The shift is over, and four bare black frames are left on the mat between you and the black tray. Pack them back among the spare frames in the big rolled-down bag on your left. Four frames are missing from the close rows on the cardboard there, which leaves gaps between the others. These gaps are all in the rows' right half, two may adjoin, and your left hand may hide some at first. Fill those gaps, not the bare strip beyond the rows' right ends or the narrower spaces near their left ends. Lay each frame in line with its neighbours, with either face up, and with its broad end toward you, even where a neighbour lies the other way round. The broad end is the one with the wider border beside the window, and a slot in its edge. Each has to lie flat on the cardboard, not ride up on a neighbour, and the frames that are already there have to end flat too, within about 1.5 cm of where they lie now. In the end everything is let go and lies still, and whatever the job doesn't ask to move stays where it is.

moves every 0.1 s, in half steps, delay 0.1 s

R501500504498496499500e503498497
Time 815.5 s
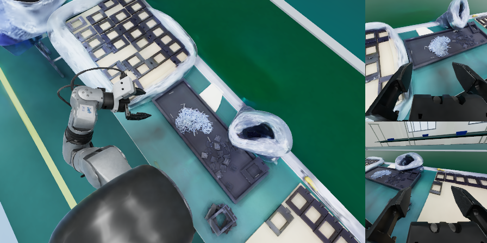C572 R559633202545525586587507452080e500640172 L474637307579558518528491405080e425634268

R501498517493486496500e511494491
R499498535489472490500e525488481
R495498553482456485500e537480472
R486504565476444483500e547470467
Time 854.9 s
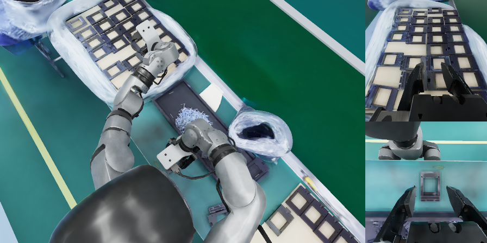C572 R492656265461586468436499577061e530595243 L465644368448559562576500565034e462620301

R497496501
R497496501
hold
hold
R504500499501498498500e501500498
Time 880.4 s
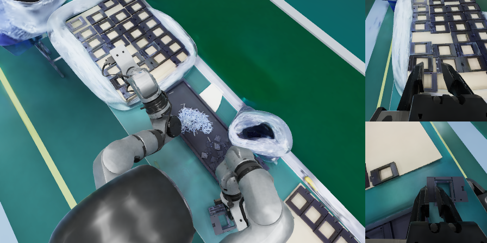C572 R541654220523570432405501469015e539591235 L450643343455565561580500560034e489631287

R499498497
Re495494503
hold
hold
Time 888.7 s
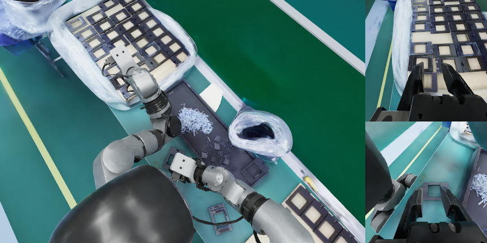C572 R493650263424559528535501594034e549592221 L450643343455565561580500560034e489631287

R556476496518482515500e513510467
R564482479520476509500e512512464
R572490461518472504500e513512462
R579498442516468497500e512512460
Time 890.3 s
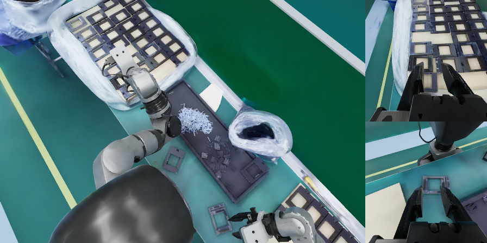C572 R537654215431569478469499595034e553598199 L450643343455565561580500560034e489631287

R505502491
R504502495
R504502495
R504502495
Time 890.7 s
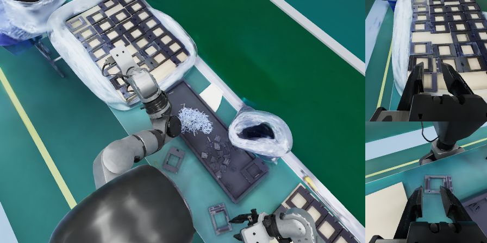C572 R537654215431569478469500595034e553598199 L450643343455565561580500560034e489631287

R503502497
R501502496
hold
hold
hold
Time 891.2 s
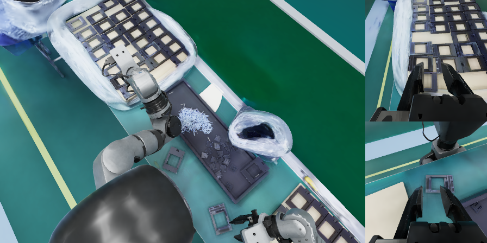C572 R537654214432569477469501595034e553598198 L450643343455565561580500560034e489631287

hold
L497498503e497502501
L489494507504502506500e490506503
L480488516509504510500e480514502
L468476525518506515500e470522502
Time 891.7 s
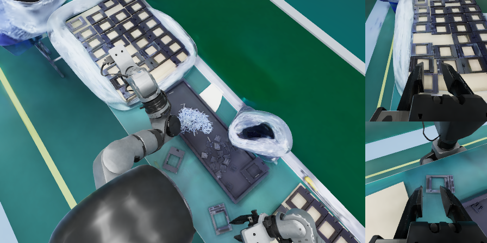C572 R537654214432569477469501595034e553598198 L448642344452562562580501560034e486632287

L461460533525510519500e458528505
L457446538531514525500e448532504
L459432541536518531500e439534500
L466418543541526535500e429532499
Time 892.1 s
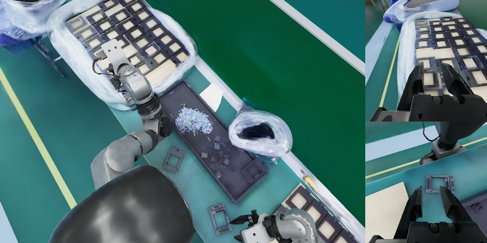C572 R537654214432569477469501595034e553598198 L440635350449545573583505555034e478637288

L480406542542532539500e419530496
L498398537540540545500e411524493
L523394531538548549500e406516489
L552400522534556554500e401510486
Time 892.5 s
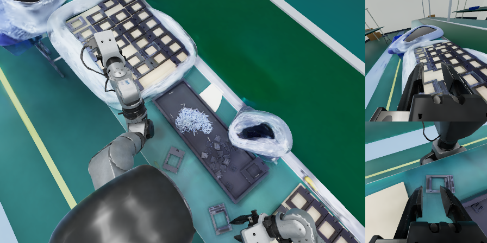C572 R537654214432569477469501595034e553598198 L439619357461514591591519537034e463641286

L581412511530564555500e396500482
L607432496523572556500e397488480
L629460480512578557500e400476479
L644492460504584556500e404466478
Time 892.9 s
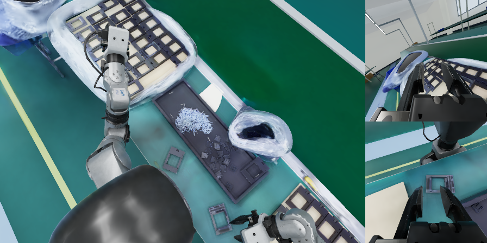C572 R537654214432569477469501595034e553598198 L458608358504495600587550499035e445639283

L647524440494586555500e410454478
L642556417483586551500e419446479
L629580394473584548500e428440482
L606602373464582545500e438436483
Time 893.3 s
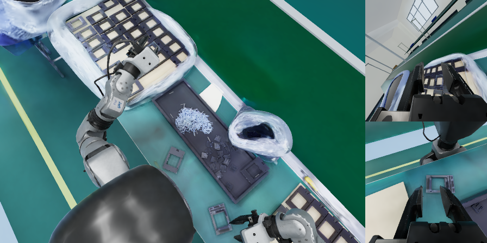C572 R537654214432569477469501595034e553598198 L485620344554517582550572452035e430631280

L582608357456578538500e448434485
L558604347450572534500e459432490
L536596339446564528500e468434493
L513582338443556525500e476438496
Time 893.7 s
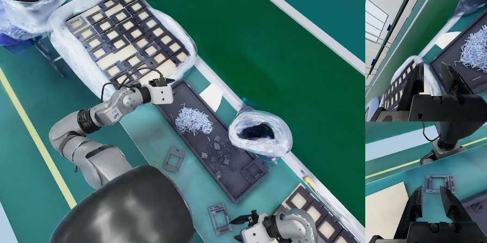C572 R537654214432569477469501595034e553598198 L497643316574555539502556417035e422619278

L498564343442548521500e484442499
L488544354444540517500e489448501
L484528372449532512500e495456503
L482512390454524510500e497464501
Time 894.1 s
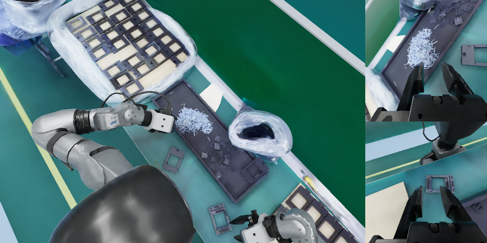C572 R537654214432569477469501595034e553598198 L495655288570571494472520406035e419610279

L485504415464516507500e499470502
L487496439473512506500e499478502
L493494464485506501500e500484500
L500492487e498492499
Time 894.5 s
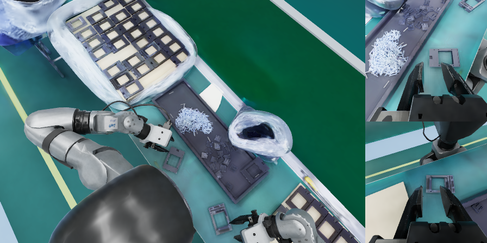C572 R537654214432569477469501595034e553598198 L492657275565572474463499407035e419606279

L502492501
L502492507
L501492509
L501492509
L503492510
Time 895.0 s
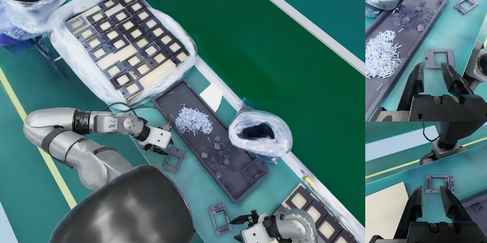C572 R537654214432569477469501595034e553598198 L492657274565571473463498407035e419605279

L502492507
L503496505
hold
hold
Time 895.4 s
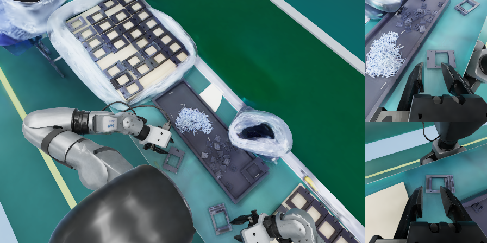C572 R537654214432569477469501595034e553598198 L492656274565571474463500407035e419605279

hold
L507510498
L514518496
L516526491
L517530489
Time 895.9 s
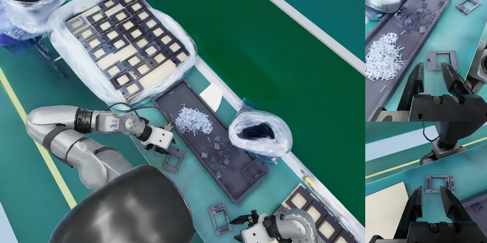C572 R537654214432569477469501595034e553598198 L494658274566571474462501407035e422605283

L515530488e535492539
L513532486497496503500e539490541
L510526489495496503500
L504522493496496501500
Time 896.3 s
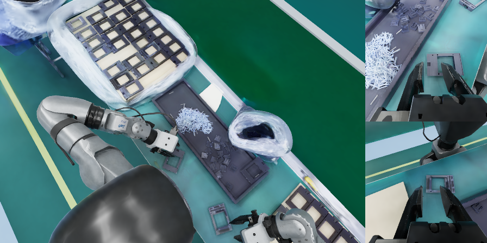C572 R537654214432569477469501595034e553598198 L498662273566571475463502407035e427605288

L495528496497498503500
L494520498
L496512499
L497506497499500502477
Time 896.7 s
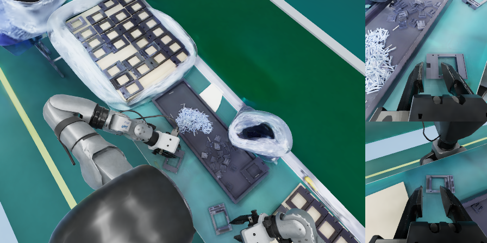C572 R537654214432569477469501595034e553598198 L498665272565571474464499407030e428606290

L498504499499500502477e506494506
L500502500500500500487e506494506
L498502499500500500489
L498502499500500500489
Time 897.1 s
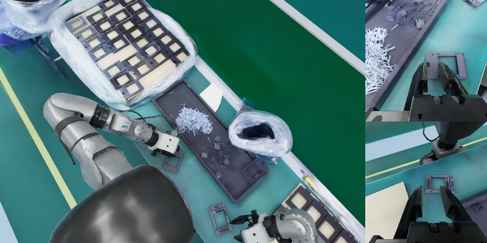C572 R537654214432569477469501595034e553598198 L498665272565571474464499407024e429605290

L498502499502500501489
L498490499
L498478499
L502470501
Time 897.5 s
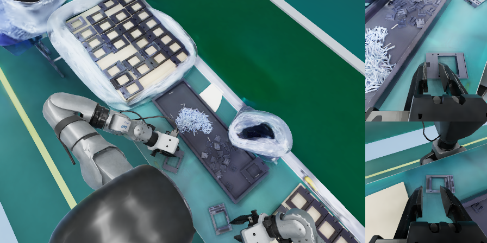C572 R537654214432569477469501595034e553598198 L496665272564573475464498407024e428604289

L506464506
L504462512
L497464516
L496464518
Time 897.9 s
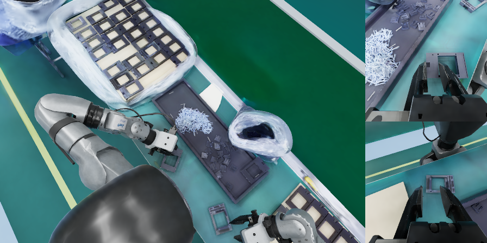C572 R537654214432569477469501595034e553598198 L495659274565572475465499406024e425602286

L497470514
L495470513
L494470513e488486485
L490468516e489484483
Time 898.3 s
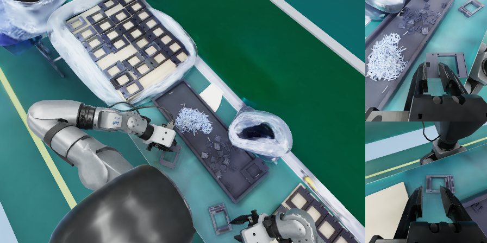C572 R537654214432569477469501595034e553598198 L494655276565572475465499406024e422602283

L492466516
L499468516
L499482510
L499494504
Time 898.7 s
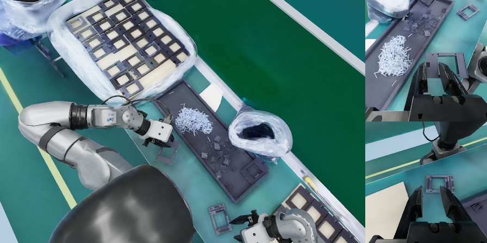C572 R537654214432569477469501595034e553598198 L493650278566571475464500407024e420600280

hold
hold
hold
hold
hold
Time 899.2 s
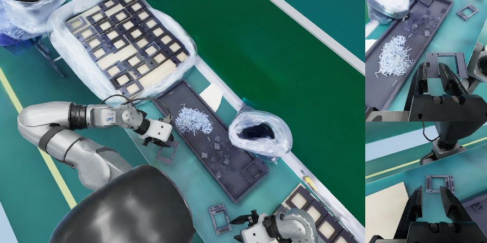C572 R537654214432569477469501595034e553598198 L493650278565571475464500407024e420600280

hold
L504498508501498498490e501500503
L510496527504490495490e501504503
L519492555508478490490e501510503
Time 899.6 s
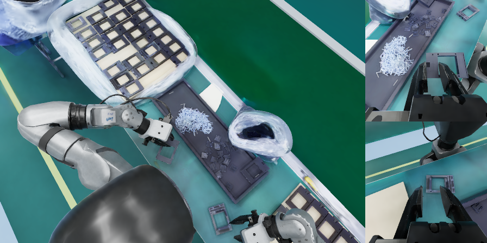C572 R537654214432569477469501595034e553598198 L493650279566571476465501406024e420601280

L525488587511464485490e503516505
L526482617515450480490e503522505
L521476644517440474490e504526506
L511468666519430470490e506530508
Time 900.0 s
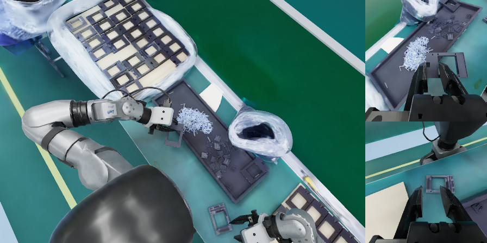C572 R537654214432569477469501595034e553598198 L498647298577563502492513401024e421604281

L495462684519422468490e509532511
L474456696519414468490e513536513
L449454700517406468490e516536516
L423458696513402467490e520536517
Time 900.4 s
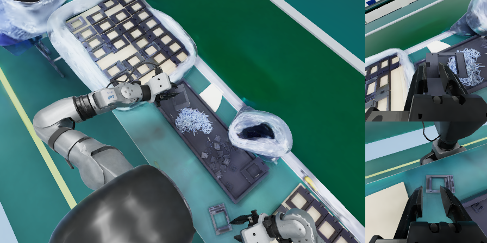C572 R537654214432569477469501595034e553598198 L495639332575544549544521413024e423610283

L398468683507398467490e523536518
L380476666505398468490e528534522
L364492644498398470490e532530524
L359504617494400473490e534526524
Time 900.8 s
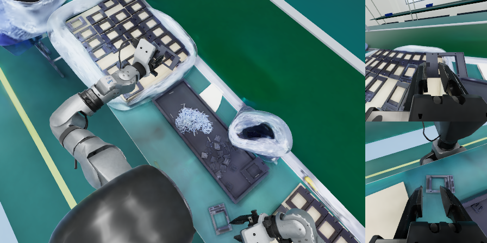C572 R537654214432569477469501595034e553598198 L476635362539530587590509456024e427617286

L360518590487404475490e536524525
L367532562484408478490e538520526
L380540537481414481490e538514526
L394546515478422484490e537510523
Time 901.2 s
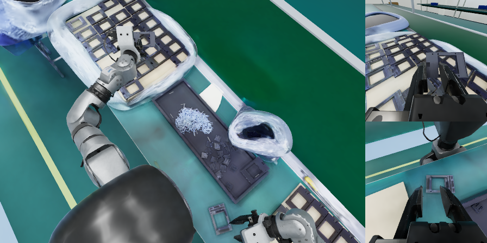C572 R537654214432569477469501595034e553598198 L453640374491536593599493512024e434621290

L411544500477430486490e535506522
L430540489477440488490e533502520
L446534484480450491490e530500519
L462526483481460494490e525498515
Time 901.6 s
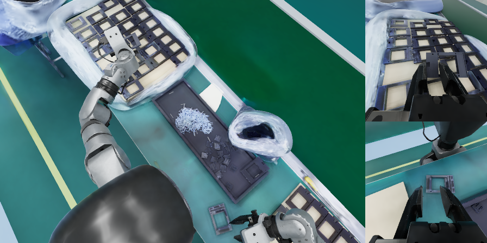C572 R537654214432569477469501595034e553598198 L439650373462552576586489550024e439623294

L475514485487470495490e519496513
L486504491492482499490e512494508
L494494498497492501490e505496504
L501488504
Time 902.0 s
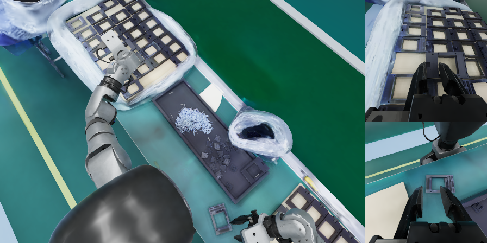C572 R537654214432569477469501595034e553598198 L436654370453559566577492563024e442623295

L504484508
L502482507
L504482508505502504490
L504480508506502502490
